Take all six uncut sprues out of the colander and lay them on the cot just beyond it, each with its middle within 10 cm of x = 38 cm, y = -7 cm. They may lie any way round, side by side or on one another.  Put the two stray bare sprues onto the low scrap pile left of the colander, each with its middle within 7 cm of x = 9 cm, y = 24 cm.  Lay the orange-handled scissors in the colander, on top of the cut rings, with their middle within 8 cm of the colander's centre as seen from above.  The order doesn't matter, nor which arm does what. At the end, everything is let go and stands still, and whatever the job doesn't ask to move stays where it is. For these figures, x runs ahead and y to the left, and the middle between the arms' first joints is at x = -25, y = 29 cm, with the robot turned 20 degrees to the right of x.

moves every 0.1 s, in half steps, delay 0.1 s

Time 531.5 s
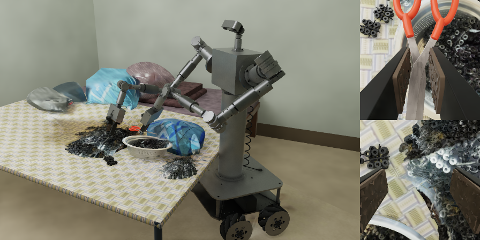C519 R387686715466592478445500583061e484637783 L442672697453585524544499590016e536623608

hold
hold
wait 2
L504512512500504500490e501500503
L512548543501510498490e496496516
L520586572501518496490e492490533
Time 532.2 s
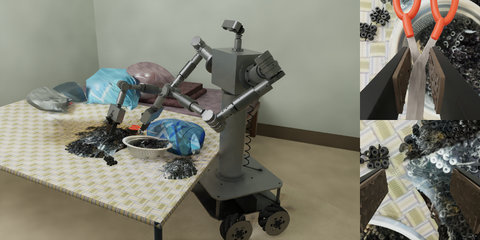C519 R387686715466592478445500583061e484637783 L443677700454585525547499588016e535621611

L524610584499522497490e489486545
L520618578498522499490e488484553
L506606562499520504490e490484554
L495586541500514506490e494484549
L489558524502510507490e497488537
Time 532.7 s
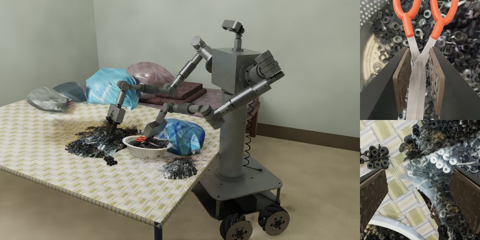C519 R387686715466592478445500583061e484637783 L446705718459585533562500578016e533618622

L487530512500506506490e498492523
L494510504e498496510
hold
hold
hold
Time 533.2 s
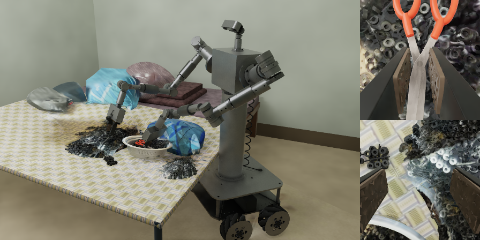C519 R387686715466592478445500583061e484637783 L444709719457584534564502576016e532617626

hold
L500502500
L500504500
L500504500
hold
L500504500
L500506500
L502504501
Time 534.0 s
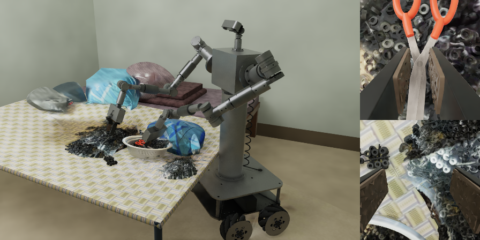C519 R387686715466592478445500583061e484637783 L444710720457584534565502576016e532617627

hold
L500504500e492490499
L498506499e492490499
L499502502
hold
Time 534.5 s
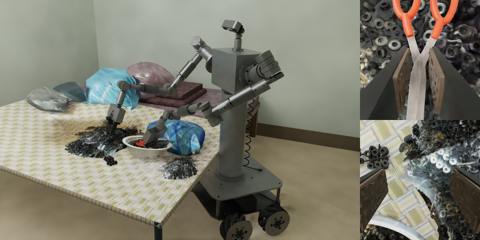C519 R387686715466592478445500583061e484637783 L445712720458584534565501576016e532616628

L500504500
L500506500
L500504500
L500502500
L500504500
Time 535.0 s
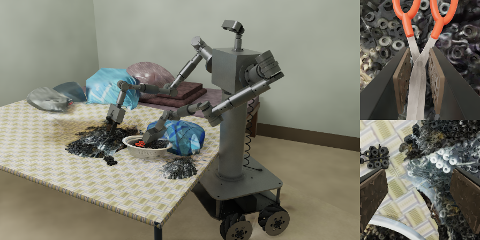C519 R387686715466592478445500583061e484637783 L444712720457584534564502576016e532616628

L500504500
L500504500e494492500
Le492490499
L499502497
L499504497
